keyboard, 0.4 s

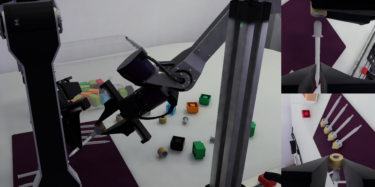R -93 440 679, -73 65 19, 59 75 -29, 20. L -141 436 605, 44 87 -22, 79 -49 -37, 5. Camera 518, 0 46 89, 100 0 0

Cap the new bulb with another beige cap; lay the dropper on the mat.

R> a1 s2 x20 L> x5
